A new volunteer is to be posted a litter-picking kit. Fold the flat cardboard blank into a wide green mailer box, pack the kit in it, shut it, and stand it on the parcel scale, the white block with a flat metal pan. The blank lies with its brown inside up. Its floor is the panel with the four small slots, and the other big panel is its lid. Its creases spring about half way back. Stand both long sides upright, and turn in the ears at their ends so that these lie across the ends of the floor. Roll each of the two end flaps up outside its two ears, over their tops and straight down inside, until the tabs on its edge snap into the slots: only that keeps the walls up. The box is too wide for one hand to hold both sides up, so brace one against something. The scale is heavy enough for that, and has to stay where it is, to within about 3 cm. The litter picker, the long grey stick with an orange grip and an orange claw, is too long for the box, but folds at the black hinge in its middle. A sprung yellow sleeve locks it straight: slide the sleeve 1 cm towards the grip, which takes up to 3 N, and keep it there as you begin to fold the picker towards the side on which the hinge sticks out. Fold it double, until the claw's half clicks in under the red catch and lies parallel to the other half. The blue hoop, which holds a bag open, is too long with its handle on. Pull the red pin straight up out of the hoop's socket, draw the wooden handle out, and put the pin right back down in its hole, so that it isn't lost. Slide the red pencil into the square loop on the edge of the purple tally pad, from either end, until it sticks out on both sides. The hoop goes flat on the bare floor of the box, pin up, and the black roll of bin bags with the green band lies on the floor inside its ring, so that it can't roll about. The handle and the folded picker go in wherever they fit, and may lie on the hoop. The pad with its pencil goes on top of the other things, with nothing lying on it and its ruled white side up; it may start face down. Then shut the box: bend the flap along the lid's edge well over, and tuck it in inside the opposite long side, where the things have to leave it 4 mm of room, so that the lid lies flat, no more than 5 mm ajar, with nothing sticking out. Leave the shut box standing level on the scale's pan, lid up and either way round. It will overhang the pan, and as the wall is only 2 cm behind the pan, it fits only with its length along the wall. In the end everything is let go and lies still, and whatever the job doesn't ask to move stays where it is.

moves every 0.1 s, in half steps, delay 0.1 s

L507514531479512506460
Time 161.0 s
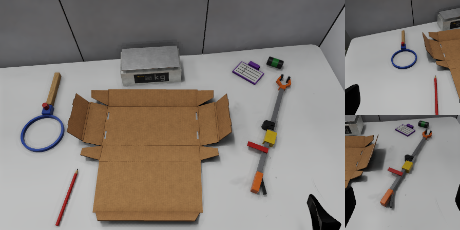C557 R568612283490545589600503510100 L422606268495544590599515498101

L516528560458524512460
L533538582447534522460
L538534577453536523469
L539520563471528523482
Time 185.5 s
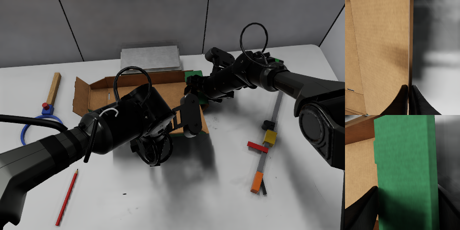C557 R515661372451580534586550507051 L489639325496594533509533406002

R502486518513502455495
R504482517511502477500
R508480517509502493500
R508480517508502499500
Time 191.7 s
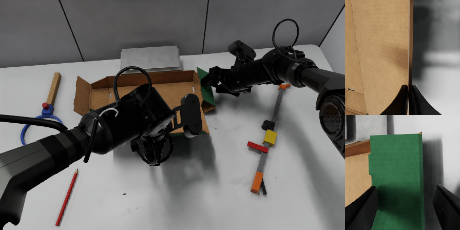C557 R526657376439570536577563508055 L489639325496594534508534406002

R461508492
R453504491
R449502490
R451500491
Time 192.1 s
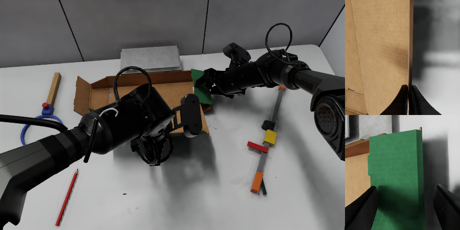C557 R522657375438570536576564508055 L489639325496594534508534406002

R460500496500500502495
R470496499502500502495
R476494501502500502492
R474490501502500502493
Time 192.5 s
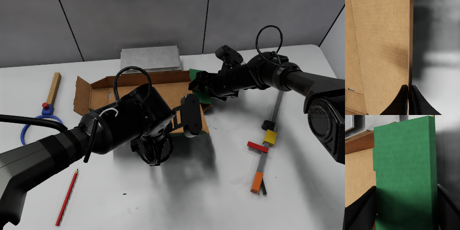C557 R518658374438570535577564507053 L489639325496594533508534406002

R474490499502500504492
R476490501502500504494
R474488501502500504495
R474488501
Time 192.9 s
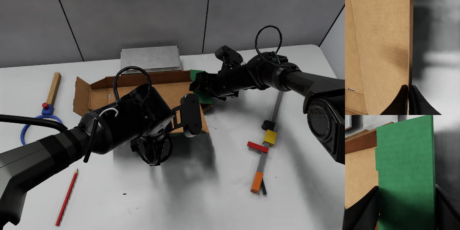C557 R518659374439571535577563508049 L489639325496594533509534406002

R474488501502500504506
R474488501
R474488501
R474488501
R474488501
R474488501
R476486501502500504515
R478482502502500504515
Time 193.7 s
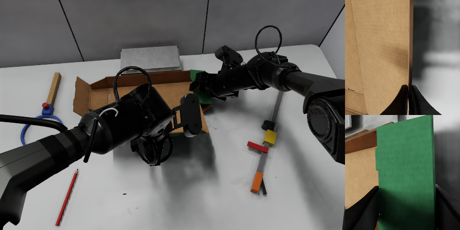C557 R518659374439571535577563508052 L489639325496594533509534406002

R484482502502500504508
R494482503
R488480503
R480478502
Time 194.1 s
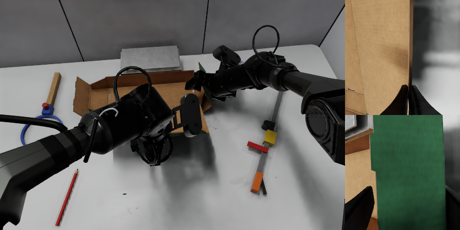C557 R516658374438570535577564507063 L489639325496594533509534406002

R474478501
R468476500
R468476500
R470478499504498504500
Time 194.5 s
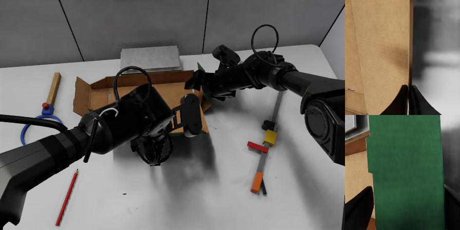C557 R516658374439571535577563505063 L489639325496594533509534406002

R472478499504498504500
R474478499506496505500
R474478499506496505500
R474478499506496505500
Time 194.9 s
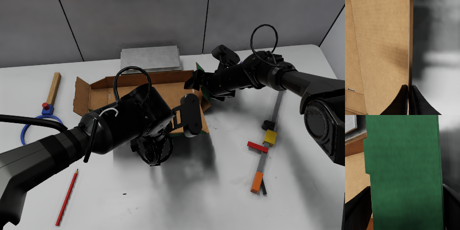C557 R516658374439571535577563505063 L489639325496594533509534406002

R476478499504498504500
R482482500
R488484501
R490486499
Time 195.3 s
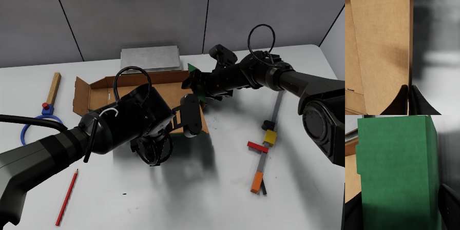C557 R514658374439571536577563506064 L489639325496594533509533406002

R490486499
R486482498
R482476498
R480472498502500502508
R478470498502498502508
R486472498502498502512
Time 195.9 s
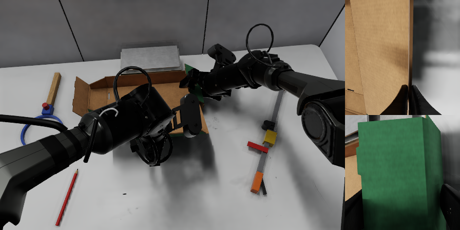C557 R512657374438570536577564506070 L489639325496594533509533406002

R496480500502498500508
R500482500
R502484500
R502484500
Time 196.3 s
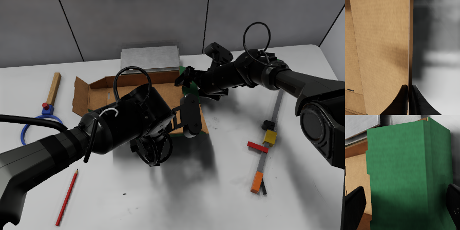C557 R510656374438570536576564506079 L489639325496594533509533406002

R502484502
R502486500
R502490500
R502494502
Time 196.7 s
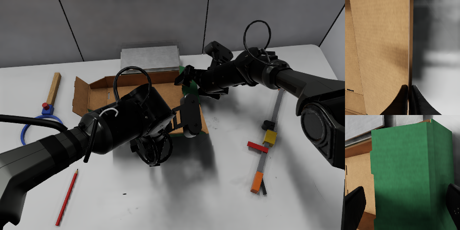C557 R510655374438570536576564507080 L489639325496594533509533406002

hold
hold
hold
hold
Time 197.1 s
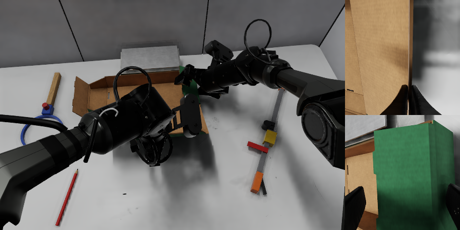C557 R510654374438570535576564507080 L489639325496594533509533406002

R510498501498500516500
R516496502496500532500
R520502502496500534500
R520514500497502528500
R518528498496502514500
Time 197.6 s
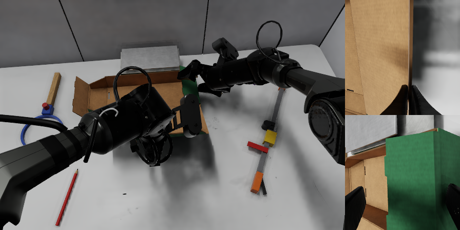C557 R511650375428559536566575508080 L489639325496594533509533406002

R519542496493502505500
R519546496492502499488
R521550496492502497488
R519550496493502493486
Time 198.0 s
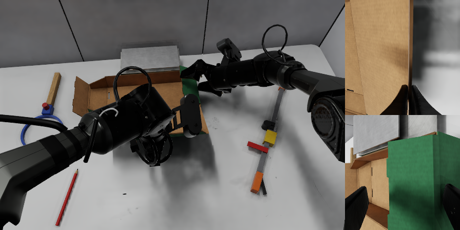C557 R512650375425555536562578509071 L489639325496594533509533406002

R517550494495502489491
R515550494496502477488
R511552493498502464491
R509552495497504451489
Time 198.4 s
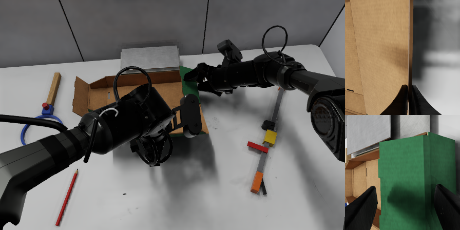C557 R513651375426557536564577508056 L489639325496594533509533406002

R507548495498504443492
R505548494501504438492
R505548492501504434495
R507550493504504428500
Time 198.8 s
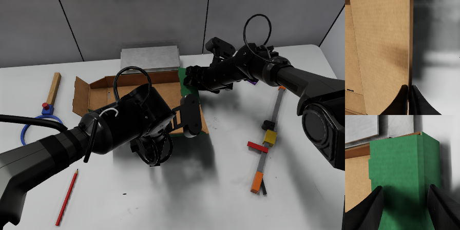C557 R513654375448576538584553509043 L489639325496594533509533406002

R507550493504504426500
R507548493500504448495
R511544495497502472500
R511544493495502487500
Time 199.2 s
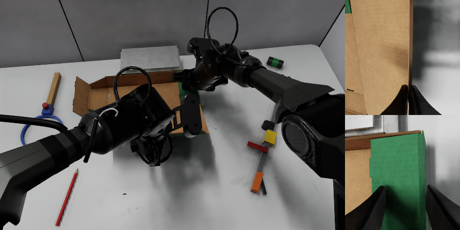C557 R513655375476588542597521511038 L489639325496594533509533406002

R507542493495500493500
R507542493494500495500
R507542493494500495500
R507540493494500495500
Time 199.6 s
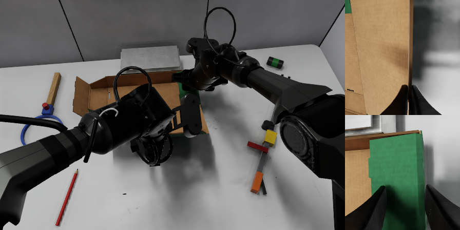C557 R513656375478588542597520510037 L489639325496594533509533406002

R505534494494500495500
R503524494
R502514496
R502508498
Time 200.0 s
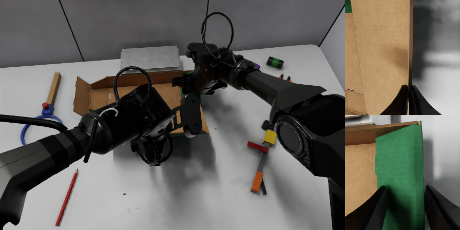C557 R514659374479589540598518510037 L489639325496594533508534406002

R502506498
R502504498
R502504498
hold
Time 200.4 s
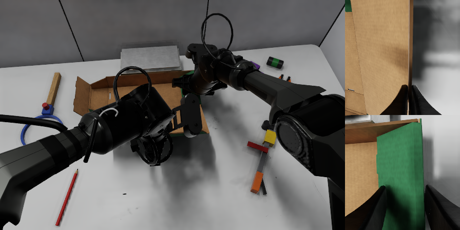C557 R514660374480589540598518510037 L489639325496594533508534406002

hold
hold
R506506499501502488500
R510512499503502476500
R510516499503502472500
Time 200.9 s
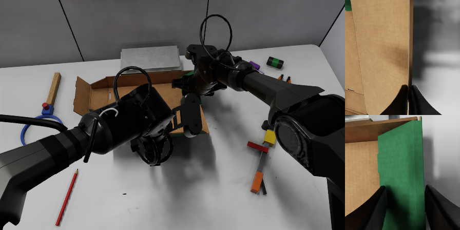C557 R514661374482590540598515509037 L489639325496594533508534406002

R510510503503502472500
R513502509504502482500
R517496512505502490500
R519490514504502496500
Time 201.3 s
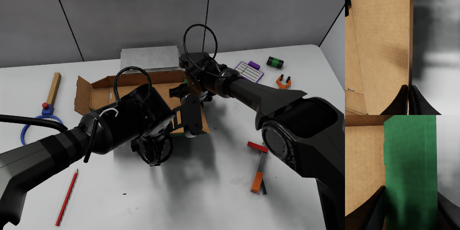C557 R515666372495592540599502510037 L490639325497594534508534406002

R521486514505502494500
R517486512505502494500
R515486512505502492500
R515484512505502494480
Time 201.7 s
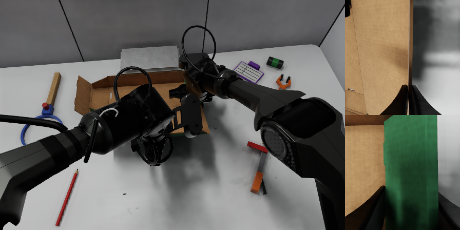C557 R515666372496591540599500510037 L490639325497594534508534406002

R513484511502502496480
R511484511504502498490
R505480513
R503482512
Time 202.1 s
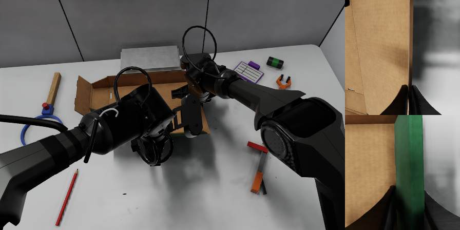C557 R517667373499592540600497509018 L490639325497594534508534406002

R503484510
R501484510
R499484510
R497486508504500500482
R497486508502500502482
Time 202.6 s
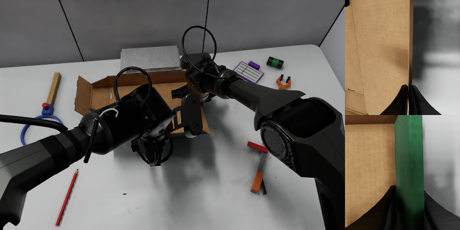C557 R518667373499592540600497509018 L490639325497594534508534406002

R493488507504500504493
R493490507504498502493
R493490507504498502493
R493490507
R495490506
R495490506
R495492506
R495492506
R495492506
R495492506
R495492506
R495492506 L498500500500500502528
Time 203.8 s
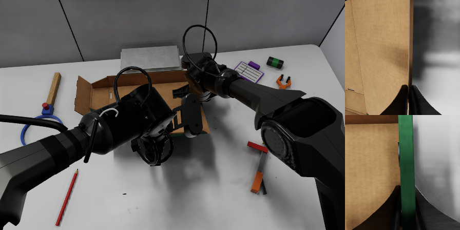C557 R519667373500592540600496509008 L490638325497594534508534406002

R495492506 L498500500500500502528
R495492506 L498500500500500500519
R495492506
R495494506
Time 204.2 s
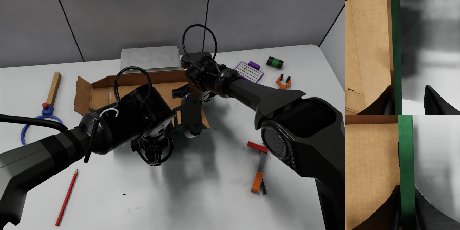C557 R518666373500592539600496509008 L490638325497594534508534406029

R495494506
R495496506
R495494506 L490470485498494498500
R495496506 L479438472499486494500
R495496506 L447442470498462484500
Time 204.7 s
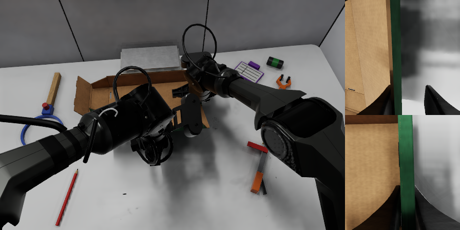C557 R518666373500592539599496509008 L489637325496594534509534406030

R495496506 L419460471495442471500
R495496506 L402484477494428465500
R495496506 L397494483496422461500
R495496506 L403494485498422460500
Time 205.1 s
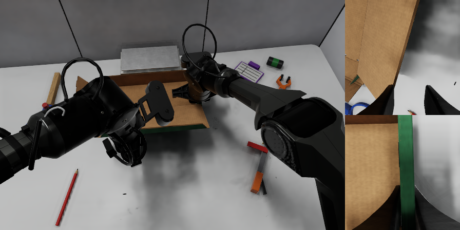C557 R518666373500592539599496509008 L475631320497595531541529413030

R495496506 L405492487498422460500
R502498486 L405490487498424460500
R508500467 L405490487500424460500
R513506451500500502493 L412496494500428462470
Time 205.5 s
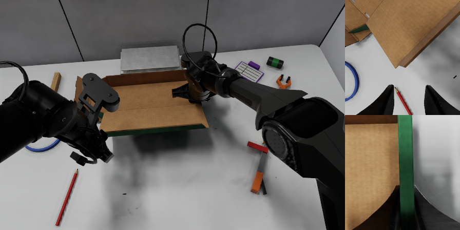C557 R518665373499591541599497510008 L457630317502596529578516440030

R521518436 L421502505498432464470
R524528426490502495493 L447516524486480484485
R527530422491502493493 L470526539476524501500
R526530424491502493493 L488538551468558513500
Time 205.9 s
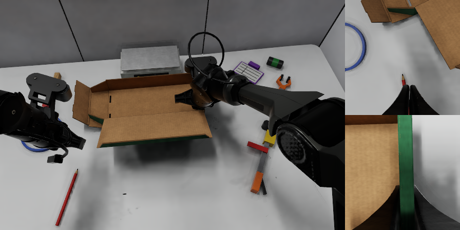C557 R519663367497590543600499509008 L444631317507596528594503467000

R526528424493502493493 L496548556464570516500
R529528423493500493493 L500534536475550511500
R531532421491500491493 L502516514485526504500
R529532439489498491493 L502502500494508499500
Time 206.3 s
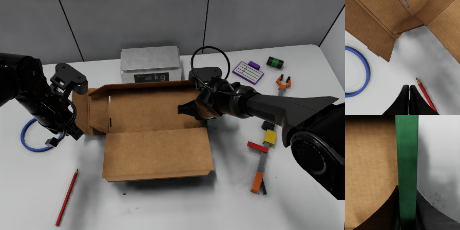C557 R521663357497590544600500508008 L442638326505600508577501437000

R525532456489498489493 L502498500
R522530468489498489493 L504500500
R519530472489498489493 L506500501
R519530472489498489493 L504500500
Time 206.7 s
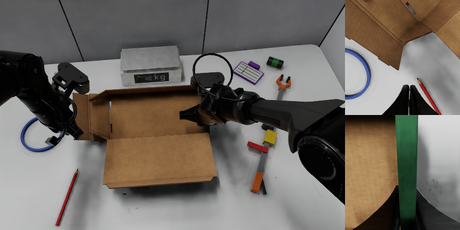C557 R522663354497590544600500508008 L442638327505600507576501435000

R519530472489498489493
R519530474489498491493
R517528476491498491493
R514524479493498493493
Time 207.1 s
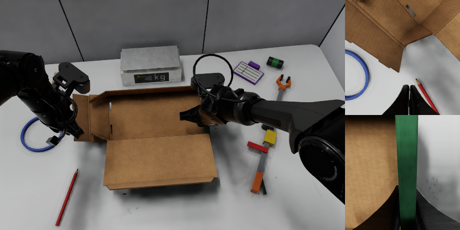C557 R522663353496590544600500508008 L443638327505600506576500435000

R514524481493500493493
R514524483493500493493
R512522485493500493493
R512522485493500493493
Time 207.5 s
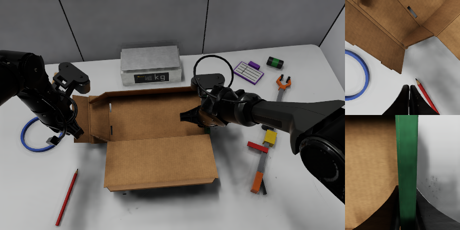C557 R522663353496590544600500509008 L443638327506600506576500435000

R511514487494500495493
R509506489
R507500491498500498493
R505494492500500500493
R503496490486500498493
R503498492472500497493
R503502494462498496493
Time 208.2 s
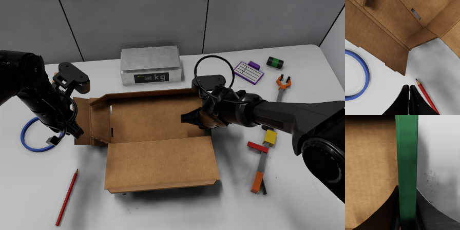C557 R523663351497591541600499509008 L443638327505600506576500435000

R500506496458500495493
R500506498458502497493
R500504498458502497493
R500508498466502498493
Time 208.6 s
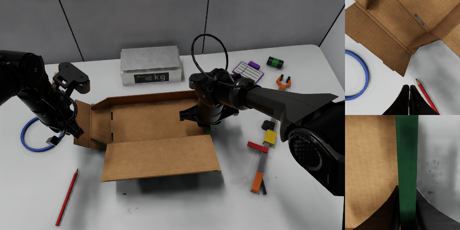C557 R523664349500598521600498509008 L443638327505600506576500435000

R498510500476502501493
R498512502482502502493
R498514504486502502493
R499508506490502501493
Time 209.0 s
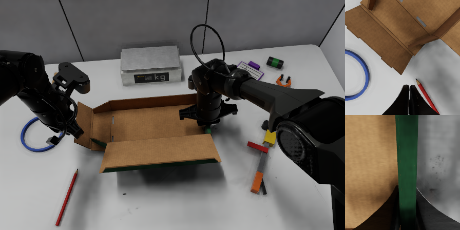C557 R523667348502600504600498510008 L443638327505600506576500435000

R499504506
R499500506
R499500506
R499500506
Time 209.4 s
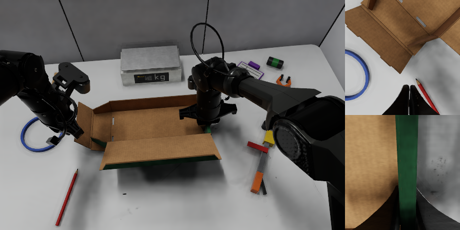C557 R523668348502600500600498510008 L443638327506600506576500435000

hold
hold
hold
hold
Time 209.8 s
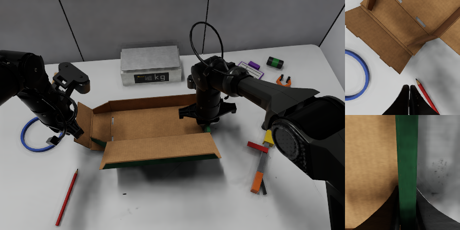C557 R523668348502600500599498510008 L443638327506600506576500435000

hold
L523542478496498504500
L545582459491498507500
L551606461491498507500
L549610477495498506500
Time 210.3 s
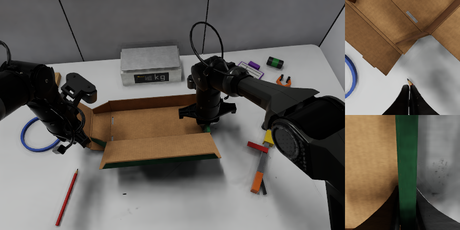C557 R523668348502600500599499510008 L445643324505600503576498436000

L528580517
L515554546506500501500
L502526573510500497500
L496508592513500495500
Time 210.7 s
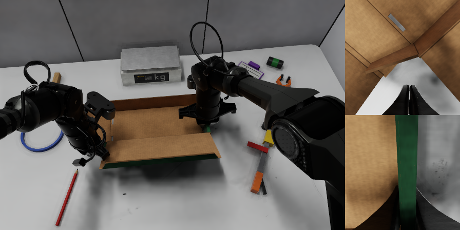C557 R523668348502600500599499510008 L452659324503600499577497436000

L489482601517500492500
L489464603517502490500
L491456604517502488500
L492458606515502488500
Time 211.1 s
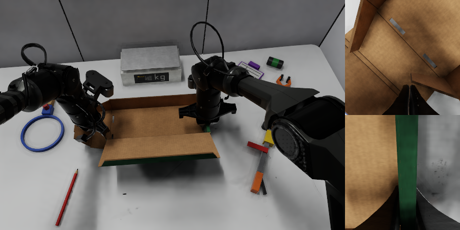C557 R523668348501600500600499508008 L450656342507599509577500436000

L492474606515500488500
L492488608513500487500
L494518576509500491500
L495540544505502494500
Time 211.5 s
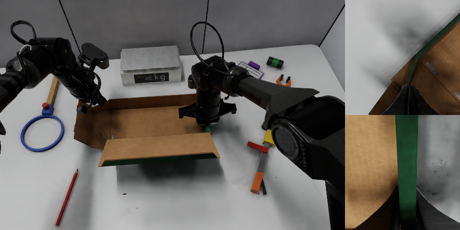C557 R523668348501600500600499508008 L449653360514597517577500436000

L501542494500502500500
L507530469500500502500
L510514443498500504500
L514498431497500506500
